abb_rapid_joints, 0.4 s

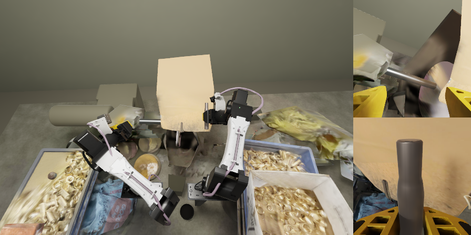R joints -17 76 81 -73 -39 -20, 291 -148 467, 47 52 -72, 31 -86 -41, 19. L joints 56 43 55 -53 58 5, 214 238 501, 93 -13 -35, 5 -88 48, 58. Camera -146 -20 1120, 55 2 -84, 3 -100 -1
T_ROB_R: MoveAbsJ [-17.1,76.2,81.5,-73.0,-38.6,-20.1], vmax, fine, tool0;
T_ROB_R: g_MoveTo 19.3;
T_ROB_L: MoveAbsJ [56.0,43.1,55.3,-53.4,58.4,5.4], vmax, fine, tool0;
T_ROB_L: g_MoveTo 58.1;

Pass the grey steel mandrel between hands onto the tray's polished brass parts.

T_ROB_R: MoveAbsJ [2.2,67.3,73.3,-56.8,-56.1,-1.1], vmax, fine, tool0;
T_ROB_R: g_MoveTo 4.7;
T_ROB_L: MoveAbsJ [21.1,28.1,43.0,-36.1,57.1,-22.2], vmax, fine, tool0;
T_ROB_L: g_MoveTo 51.7;
